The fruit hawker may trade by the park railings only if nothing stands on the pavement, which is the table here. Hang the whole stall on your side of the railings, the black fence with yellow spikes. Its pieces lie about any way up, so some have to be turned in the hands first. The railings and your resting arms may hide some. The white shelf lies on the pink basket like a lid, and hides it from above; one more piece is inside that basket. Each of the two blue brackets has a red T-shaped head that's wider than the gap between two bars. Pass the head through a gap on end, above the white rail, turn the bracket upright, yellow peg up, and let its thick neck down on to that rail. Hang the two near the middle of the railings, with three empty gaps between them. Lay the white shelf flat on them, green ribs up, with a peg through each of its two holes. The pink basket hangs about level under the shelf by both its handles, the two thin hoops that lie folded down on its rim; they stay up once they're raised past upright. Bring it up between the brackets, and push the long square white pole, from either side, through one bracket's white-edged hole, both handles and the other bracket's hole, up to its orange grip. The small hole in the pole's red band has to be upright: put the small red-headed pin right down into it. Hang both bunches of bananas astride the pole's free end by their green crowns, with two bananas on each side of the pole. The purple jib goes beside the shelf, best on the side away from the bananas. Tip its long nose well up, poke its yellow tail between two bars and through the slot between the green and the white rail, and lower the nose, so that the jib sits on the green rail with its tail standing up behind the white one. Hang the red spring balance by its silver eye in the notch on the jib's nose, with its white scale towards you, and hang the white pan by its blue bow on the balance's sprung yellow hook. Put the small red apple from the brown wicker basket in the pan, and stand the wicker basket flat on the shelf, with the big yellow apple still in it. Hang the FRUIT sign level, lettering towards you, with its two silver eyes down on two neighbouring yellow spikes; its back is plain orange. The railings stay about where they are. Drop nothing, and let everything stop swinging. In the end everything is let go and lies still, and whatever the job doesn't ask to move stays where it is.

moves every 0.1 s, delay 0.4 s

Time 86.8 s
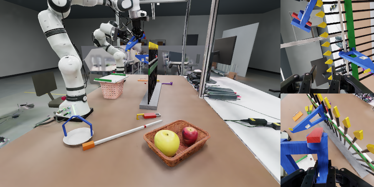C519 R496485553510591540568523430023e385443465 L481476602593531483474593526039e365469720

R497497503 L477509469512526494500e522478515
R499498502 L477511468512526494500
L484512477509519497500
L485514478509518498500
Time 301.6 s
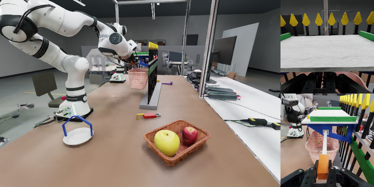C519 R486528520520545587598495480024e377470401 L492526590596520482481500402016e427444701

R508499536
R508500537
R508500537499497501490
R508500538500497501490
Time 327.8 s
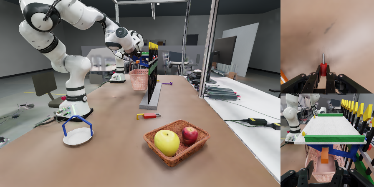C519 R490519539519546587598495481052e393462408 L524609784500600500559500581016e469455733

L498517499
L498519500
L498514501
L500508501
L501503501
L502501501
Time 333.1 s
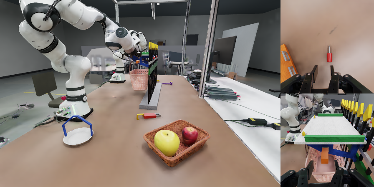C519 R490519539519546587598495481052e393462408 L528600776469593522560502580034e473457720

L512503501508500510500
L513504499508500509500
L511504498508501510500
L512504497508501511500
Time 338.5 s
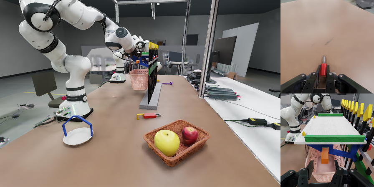C519 R490519539519546587598495481052e393462408 L523613784442569543560500580016e494480709

L502489497
L505477495
L508466493
L506467494
L503472494
L500479495
L498484497
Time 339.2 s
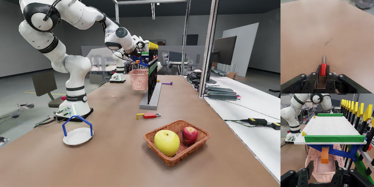C519 R490519539519546587598495481052e393462408 L524612784443569545561499579016e493479708

L497487497
L498489497
L500492498
L500495499
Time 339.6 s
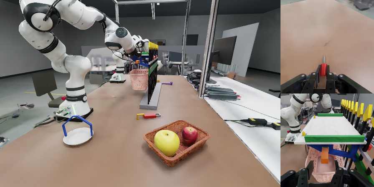C519 R490519539519546587598495481052e393462408 L525608783443569545561498579016e491476708

hold
hold
L499503501
L499503501
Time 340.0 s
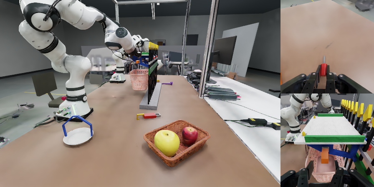C519 R490519539519546587598495481052e393462408 L525605782442569544560499580016e491475708

L500503500
L501502500
L501502499
L501502499
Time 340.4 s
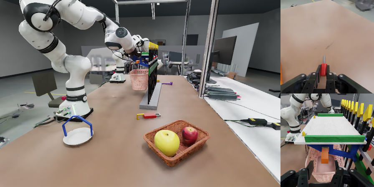C519 R490519539519546587598495481052e393462408 L525604782442569544560500580016e490474709

L501502500
L501502500
L501501501
L501501501
R489487502496502495500 L493485488494500498490
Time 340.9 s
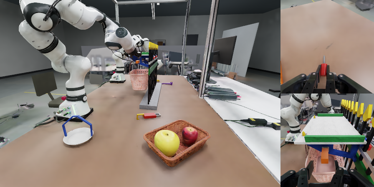C519 R490519539519546587598495481052e392462408 L525605782442569543560500580016e490474709

R479475504492504490500 L484468475488499497490
R474471506490506488500 L480458466485499496490
R475475505489507489500 L477451460483498495490
R478481504489507490500 L476451458483498495490
R487490501492506494500 L479464467487499497490
R488490503493506493500 L480467468488499497490
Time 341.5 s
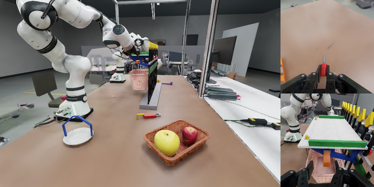C519 R486514540522548585597489481052e387461409 L524602780443571541561503579016e487471710

R488489505492506493500 L481469467487499497490
R484485509491506491500 L482466464486500497490
R489490506493505494500 L485472470489500498490
R489491508493505493500 L486471468488499497490
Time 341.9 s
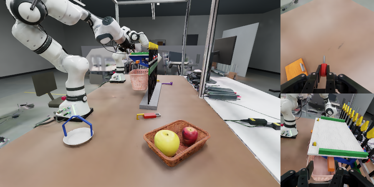C519 R479507543533553578594475476052e372459416 L520589770446579528560512579016e473457715

R490491510492506492500 L486469465487499497490
R487488515491507491500e464500533 L486466460485500497490
R491492511493506493500 L488474466488499497490
R492492513492506493500 L489473464487499497490
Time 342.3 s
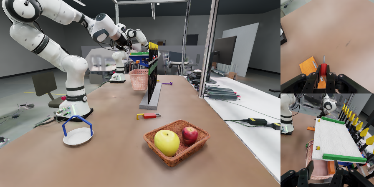C519 R474502546541555573590466475052e362459421 L517581763449583521561518577016e462450720

R493491516492506492500 L489472461485499497490
R491489522491507491500 L490469456484500497490
R495490518493506493500 L492475463487500497490
R496491521493506493500 L492474461487500497490
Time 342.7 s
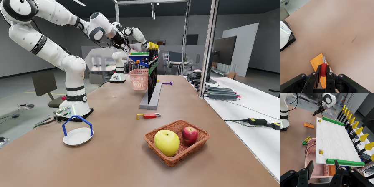C519 R470500550549556567586456474052e354459427 L515573757451586515563523574016e453446724

R497492524492506492500 L492473459486501496490
R495492530491507491500 L492470454484501496490
R497493524494505493500 L492476463487501497490
R498495526493506493500 L492475462486501497490
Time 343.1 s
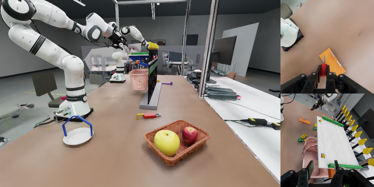C519 R466498555557556560580446474052e346461436 L514565748455589506564528571016e444444728

R498496528493506493500 L493474459485502497490
R497497534491507491500 L493470454484502496490
R499497527493506494500 L494477462487502497490
R500500528493506493500 L494476461487502497490
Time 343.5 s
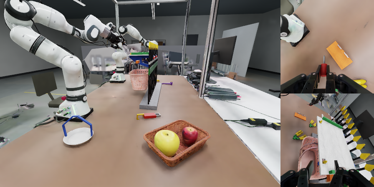C519 R463497562566555552572436475052e339463448 L514557739459591496567533566016e434443732

R501501530492507493500 L494475458486503497490
R499503536491508491500 L494471453485503496490
R500501528493507494500 L494478462488503497490
R502503529493508493500 L494477461487503497490
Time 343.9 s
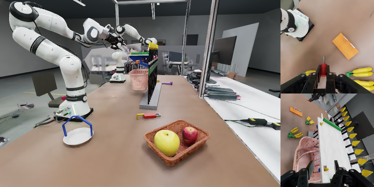C519 R462498570573552545565428478052e334465457 L513550731463592488570536562016e428442735

R502504531492508492500 L494475459486504496490
R502507537491508491500 L494472453484504496490
R502504529493507493500 L494478462487503497490e486502506
R504505530493508492500 L493478461487504497490e486503505
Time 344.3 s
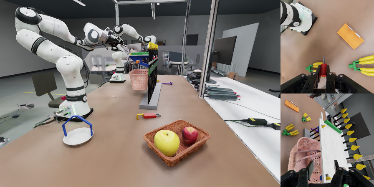C519 R461500579580547538557420481052e330471471 L513542721468592480574538555016e422443738

R505506533493509491500 L494477459487505496490
R505509539492509490500 L494474455486505495490
R504505531494508492500 L495480464488504496490
R506506532493508491500 L495480462488504496490
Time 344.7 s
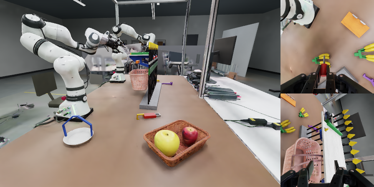C519 R461504587585543531549414486052e327477481 L513536712471592472578539549016e418444741

R507507534493508490500 L495479458486505495490
R507510539492508489500 L496476452485506493490
R506506532495507491500 L498482461488505495490
R507506532494508490500 L498482459488505494490
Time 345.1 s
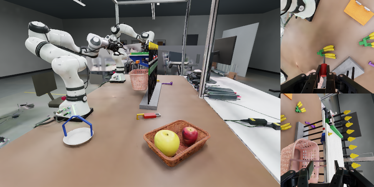C519 R462509597590537523540409491052e326487494 L513529702475590465583539541016e413445742

R508507533494508489500 L498482456487506493490
R507509538492508488500 L498480449486507492490
R505506532495507491500 L497485459488505494490e495503505
R503500523498505494500 L497485458488505493490e495503504
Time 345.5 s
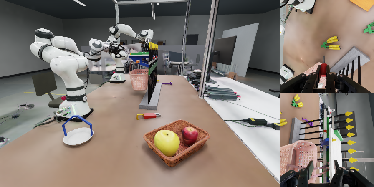C519 R464514605594530515531405497052e327496504 L512522692478588458587537533016e410446744

R501494514500504496500 L497485455487506492490
R497492508502503499500 L497483450486507491490
R496492506502502500500 L497488460489506493490
R495492506502502501500 L496489458489506493490
